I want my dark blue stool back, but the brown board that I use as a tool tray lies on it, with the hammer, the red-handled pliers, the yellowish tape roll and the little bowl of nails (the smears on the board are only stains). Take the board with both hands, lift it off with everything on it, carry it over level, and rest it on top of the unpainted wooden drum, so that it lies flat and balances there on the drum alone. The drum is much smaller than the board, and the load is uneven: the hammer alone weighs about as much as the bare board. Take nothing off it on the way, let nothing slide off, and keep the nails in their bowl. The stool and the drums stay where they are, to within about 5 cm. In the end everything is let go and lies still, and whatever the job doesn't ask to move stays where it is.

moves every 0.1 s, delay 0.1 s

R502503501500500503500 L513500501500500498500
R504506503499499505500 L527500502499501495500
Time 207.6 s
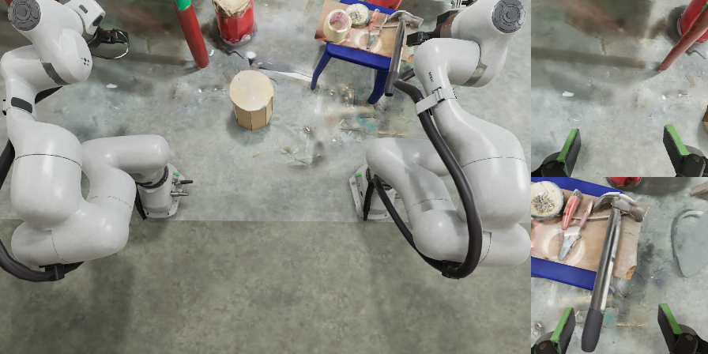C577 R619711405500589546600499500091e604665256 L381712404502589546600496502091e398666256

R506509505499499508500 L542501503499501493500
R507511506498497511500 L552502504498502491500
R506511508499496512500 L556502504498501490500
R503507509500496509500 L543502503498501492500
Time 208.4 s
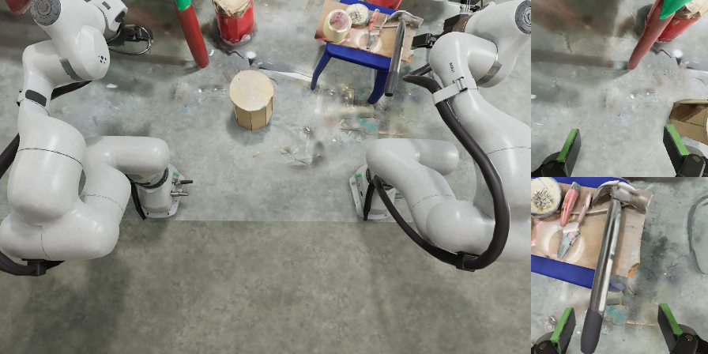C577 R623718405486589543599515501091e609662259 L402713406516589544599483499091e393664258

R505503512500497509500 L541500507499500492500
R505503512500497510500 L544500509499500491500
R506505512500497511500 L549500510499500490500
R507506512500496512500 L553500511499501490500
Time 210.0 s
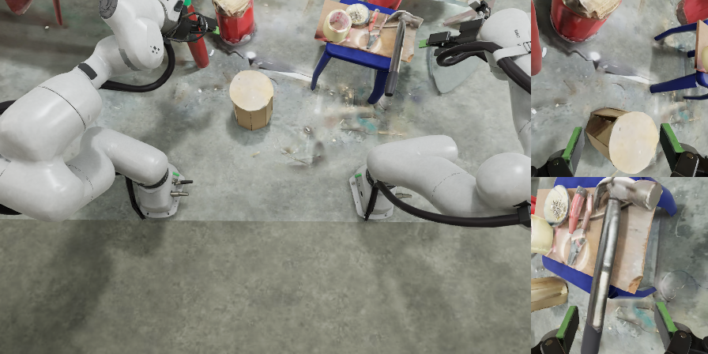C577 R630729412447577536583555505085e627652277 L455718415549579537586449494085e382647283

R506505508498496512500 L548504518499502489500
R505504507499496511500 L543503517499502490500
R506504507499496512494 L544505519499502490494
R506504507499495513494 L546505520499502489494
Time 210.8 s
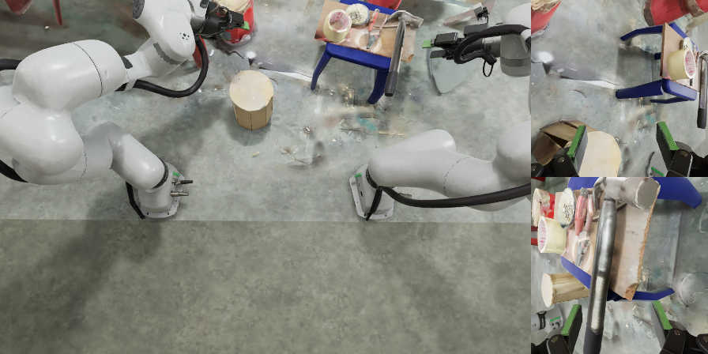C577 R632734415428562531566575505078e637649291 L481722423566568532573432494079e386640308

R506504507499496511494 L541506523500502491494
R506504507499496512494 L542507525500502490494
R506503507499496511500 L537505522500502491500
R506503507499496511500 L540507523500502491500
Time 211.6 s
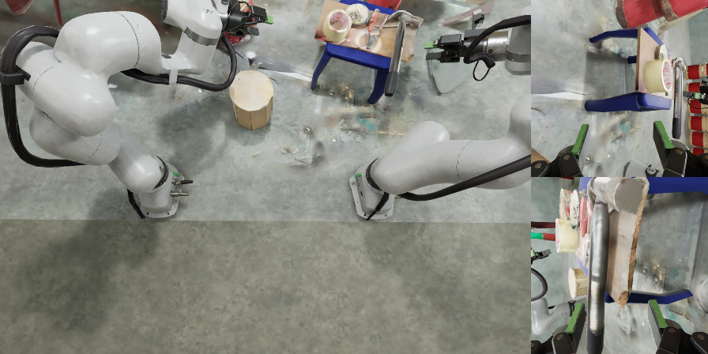C577 R635740418415546525549587504071e646651306 L501728433579555528559420493072e401640327

R504499506500497512500 L535506521500502490500
R503498507501497514500 L537508524500502490500
R503497507501497516500 L540508526500503489500
R504496505500497514500 L533506522500502490500
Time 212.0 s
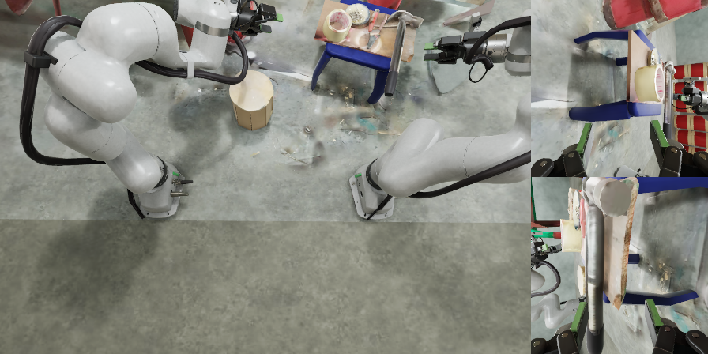C577 R636742419410538523540592503066e653655310 L511731438584548525550414494067e410642335

R504498505500497515494 L534508526500502490494
R504499504499497516494 L536510528500502488494
R504499503498497514500 L529507524500502490500
R504501504497496515500 L530510528500502490500
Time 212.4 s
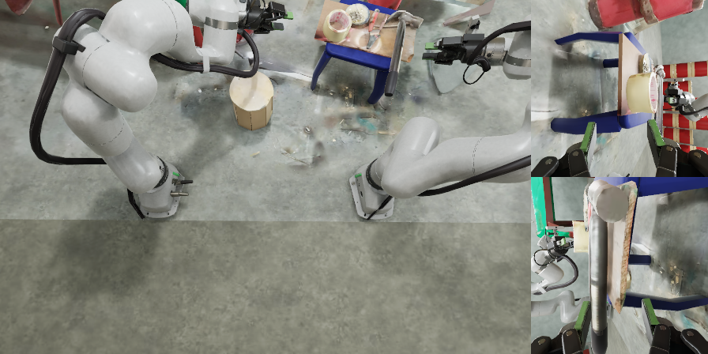C577 R636743420407529522530595504060e660660311 L519734442588541523543410494061e417646342

R505502504497496516500 L532510529500502489500
R505501503498496513500 L528507526501502490500
R505501503498496513500 L527509525501502490500
R504501502498496512500 L525508524500502490500
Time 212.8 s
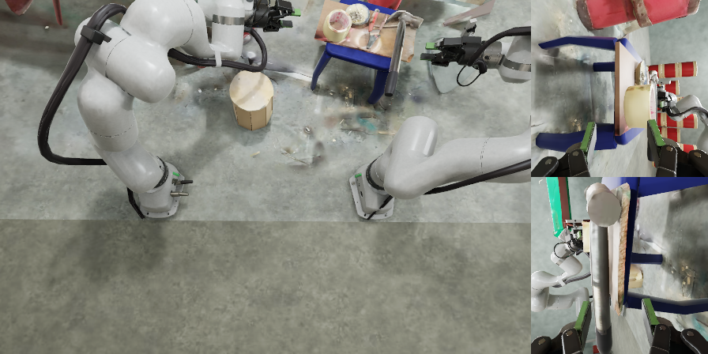C577 R636745422403517520518598503060e668669312 L528739449592532520534406494061e424652350

R505501502497496512500 L524506522500501491500
R504501502498496511500 L521505520500501492500
R504501501498496509500 L519503517501501493500
R504500501498497508500 L516501514501501493500
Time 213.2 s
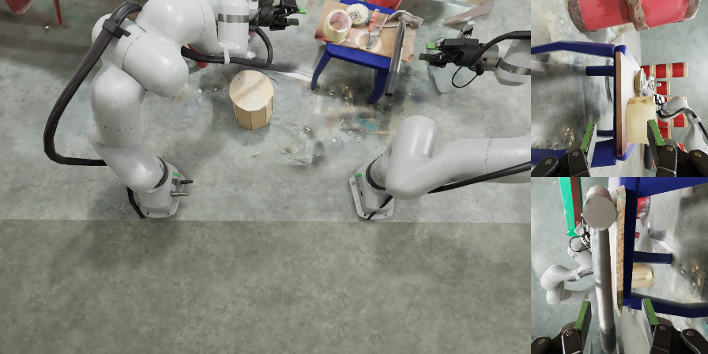C577 R637745422402509518509600502060e672674313 L532742454594527519528404495061e429657355

R504500500498497506500 L513500513501501494500
R504499499498497506500 L512499511501501494500
R504499499498497505500 L511499510501501494500
R504500499498497505500 L511499509501500495500
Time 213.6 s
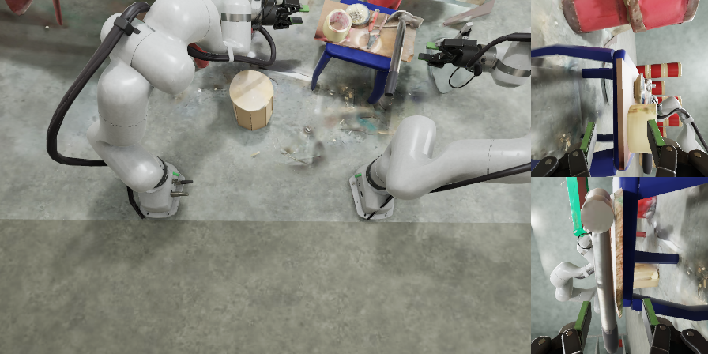C577 R637746423402504518504600502060e675679314 L536743457596523518524403495061e431661359

R503500499498497505500 L510499509501500495500
R503500498498497504500 L508498507501500496500
R503500498498497503500 L506496505501500496500
R503499498499497502500 L504495503501500497500
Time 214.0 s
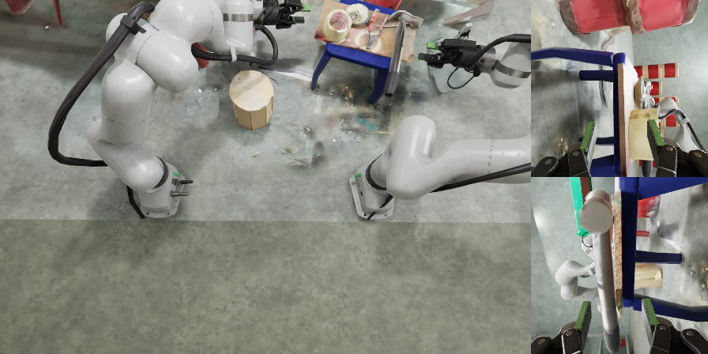C577 R637746423402501518502600501060e676680314 L537745459596522518523403495061e432663361

R503499498499497502500 L503494502501500497500
R503499497499497502500 L503494502501500497500
R502499497499497502500 L503494501501500497500
R502499497499497502500 L502495501
R502499497498497502500 L502495501
R503499497498497502500 L502495501
R503499497499497501500 L502495501
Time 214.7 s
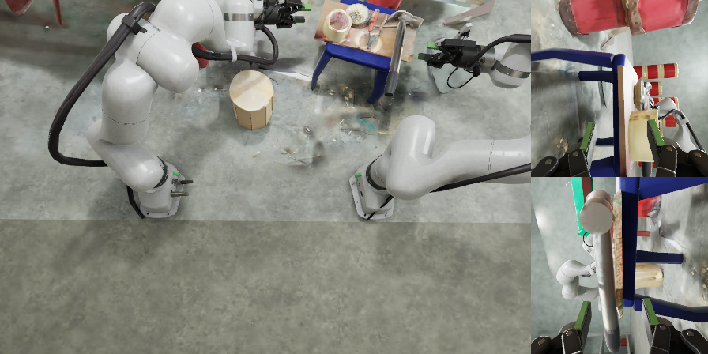C577 R637746423402501517501600501060e676681314 L537744459596521518522403495061e433663361

R503500497499497501500 L503495501
R502500497499497501500 L502496501
R502499498499497502500 L502498501
R502499498499497502500 L501498501
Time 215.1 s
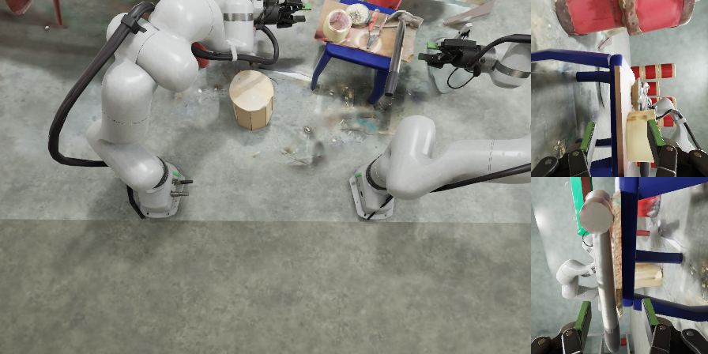C577 R637746423402501517501600501060e676681314 L538744459596520518521402495061e432663361

R502499498499497502500 L501498501
R503499497499497502500 L501498501
R503499497499498502500
R503500498
R502500498
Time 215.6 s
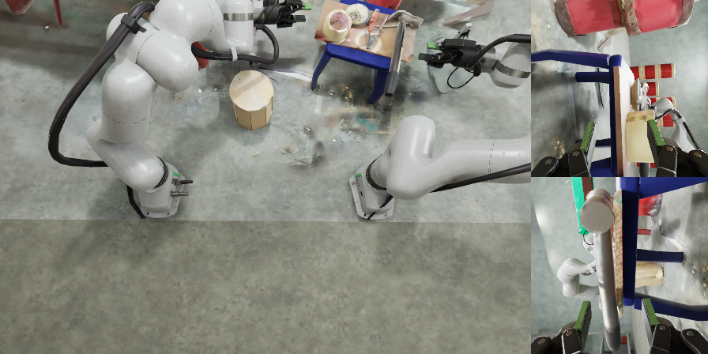C577 R637746423401500517501600501060e677681315 L538743460596519518520402495061e432663361

R502499498
R502499498
R502500499
R501500499
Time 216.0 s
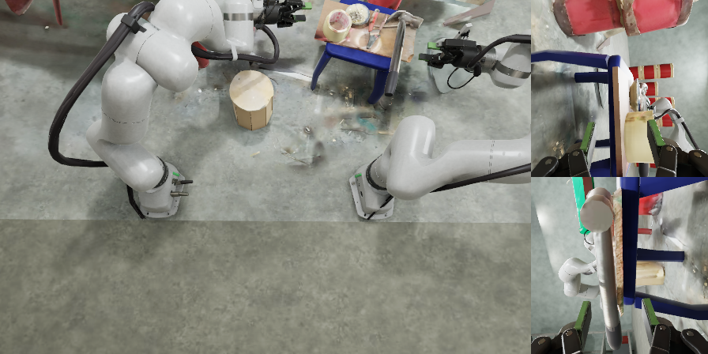C577 R638746423401500516500600501060e677682315 L538743460597519518520402494061e432663362

hold
hold
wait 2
R488501503 L512503503
R476502506 L525506506
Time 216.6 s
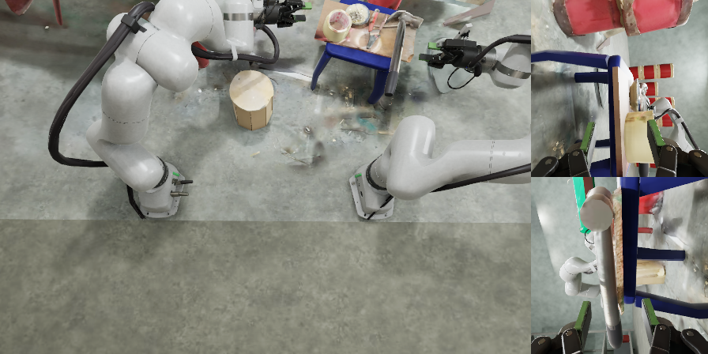C577 R638746423401499515499600500060e677682315 L538743460597518518520402494061e433664362

R464503508 L536509508
R456503511 L542512511
R457502512 L540514512
R461500511500503499500 L536513512499498503500
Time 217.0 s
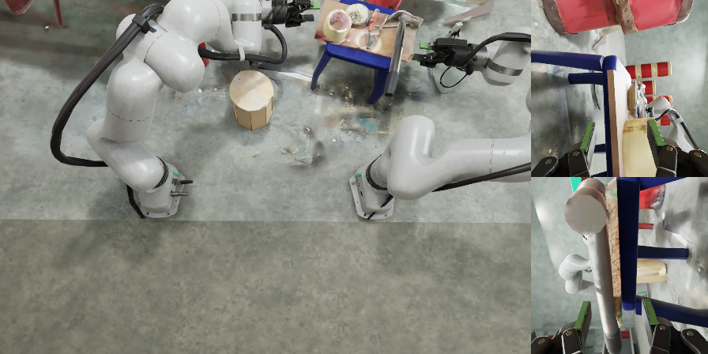C577 R628747424401499512499600499060e677682317 L548744461597516517518402493061e436669364

R474499509501504499460 L525510509498498503460
R485498507501504499460 L515506507498498503460
R493498505501505500460 L507503506498498502460
R496499505501505500460 L503502504498498503460
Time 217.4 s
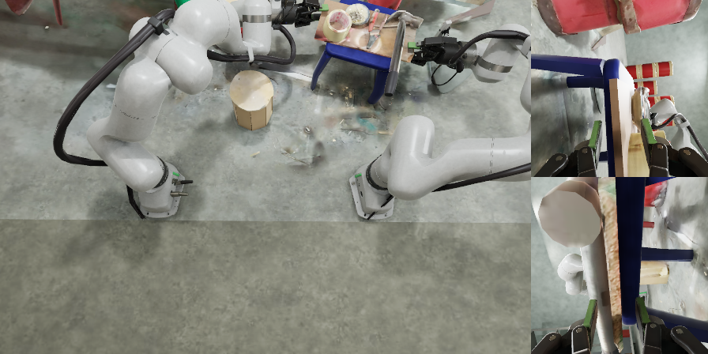C577 R622747425401500511500600499037e677682318 L554746462597516516518402492038e440674366

R496499505501505500464 L502502503498498503463
R496499505501505500474 L501502503497498503473
R496499505501505500484 L502501502497498502483
R496497504501505500490 L502498502498498502487
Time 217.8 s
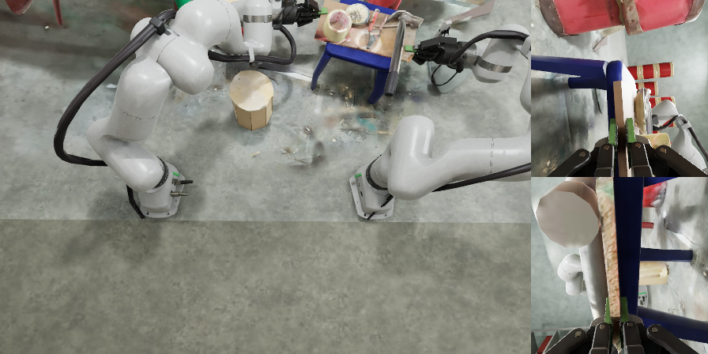C577 R622747425401500511500600499010e677682317 L554747463597517517518402493013e440674367

R496497504501505500490 L502498502498498502487
R496498504501504499490 L502498502498498502487
R496498504501503499490 L502498502498498502490
R496498504 L502498502498498502490
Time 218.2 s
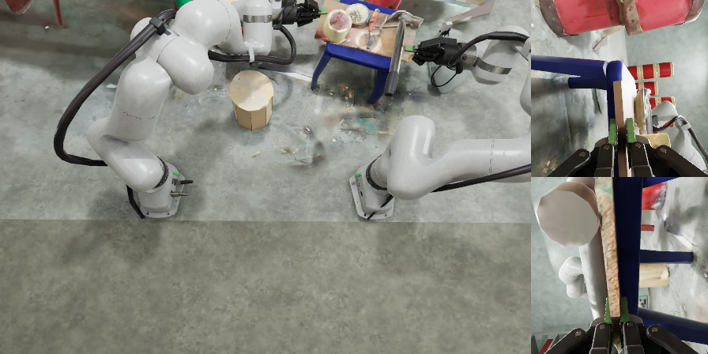C577 R622747425401499513499600499010e677682316 L554747463597517517518402493013e440674367

R496498504 L502498502498498502490
R496498504 L502498501
R497490504 L500490500
R499481503 L498482499
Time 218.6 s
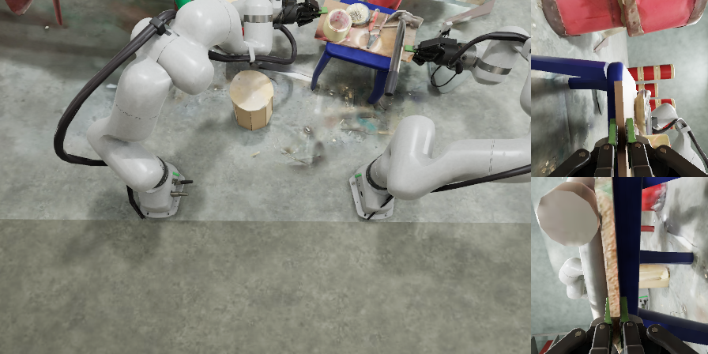C577 R622747425401499514499600499010e677682316 L554747463597518518519402494013e440674367

R499469503 L498470498
R499457501 L499459497
R498460498 L499463495
R498468496 L498471493
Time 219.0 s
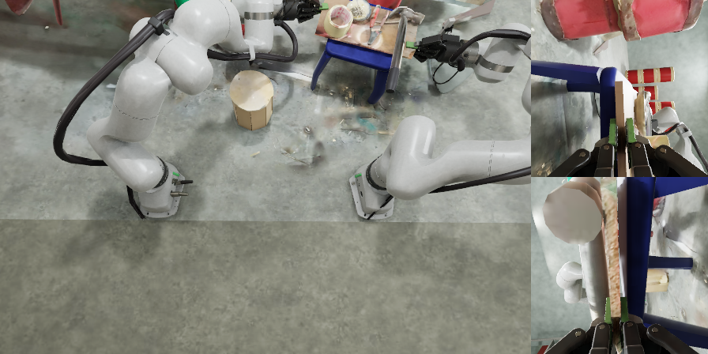C577 R622744427401502517502600500010e676680314 L554743465596518519519402495013e440673366

R498477494499498502490 L498482492
R498482494499498503490 L498488492
R498483495499498503490 L498490492
R498483495499497503490 L498490492
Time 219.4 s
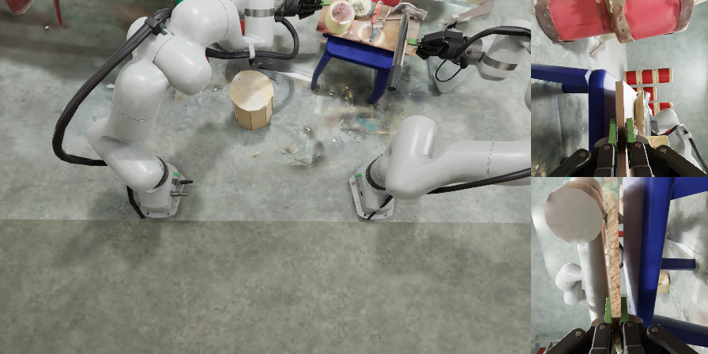C577 R623741427402503517503600501010e674677313 L555739465596518520519402495013e439672365

R498483495499497503490 L498489492
R498483495499497503490 L498490492
R498483495499497503490 L498490492
R498483495499497503490 L498489492
R498483495499497503490 L498490492
R498484495500497503490 L498490492
R498486495500498503490 L498490492
R499490497501498503490 L498492492501502501490
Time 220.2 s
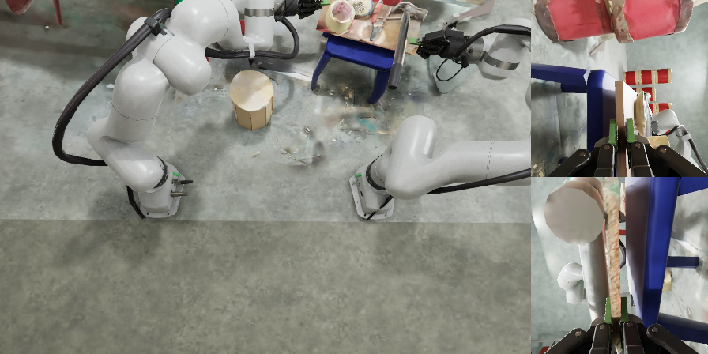C577 R622739426401502516502600499010e674677313 L555738465596518520519402496013e439671365

R499492498 L497493492501503502490
R499493498 L497494492501503502490
R499494498 L497494492502503502490
R499494499 L498494492502502501490
